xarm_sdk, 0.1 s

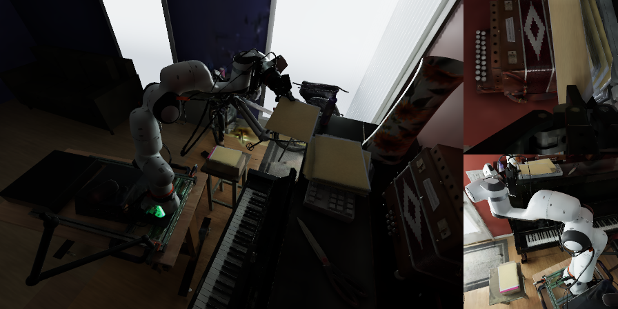R 195 -577 700, -80 -58 -14, 11 8 -99, 4. Camera -556 -518 1102, 69 17 -70, 23 -97 0
arm.set_servo_cartesian([195.4, -577.1, 699.7, -98.0, -0.1, 125.9])
arm.set_gripper_position(35)

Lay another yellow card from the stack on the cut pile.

arm.set_servo_cartesian([181.2, -614.4, 702.0, -99.6, 0.0, 126.0])
arm.set_gripper_position(3)
